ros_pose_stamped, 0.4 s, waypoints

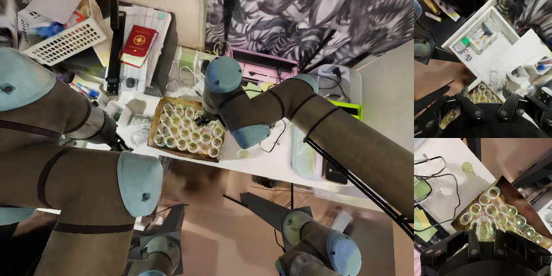R 507 43 137, 0 0 -100, -45 89 0, 39. L 447 335 241, -1 2 -100, 89 45 0, 88. Camera 324 127 722, 19 -11 -98, -14 -99 8
right_pose: {position: {x: 0.5072, y: 0.0429, z: 0.1365}, orientation: {x: -0.233, y: 0.972, z: 0.001, w: 0.001}}
right_gripper: {position: 0.0392}
left_pose: {position: {x: 0.4471, y: 0.3355, z: 0.2415}, orientation: {x: -0.522, y: -0.853, z: -0.005, w: 0.010}}
left_gripper: {position: 0.0876}

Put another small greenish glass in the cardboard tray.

right_pose: {position: {x: 0.5053, y: 0.0424, z: 0.1106}, orientation: {x: -0.233, y: 0.972, z: 0.001, w: 0.000}}
right_gripper: {position: 0.0000}
left_pose: {position: {x: 0.4471, y: 0.3355, z: 0.2415}, orientation: {x: -0.522, y: -0.853, z: -0.004, w: 0.010}}
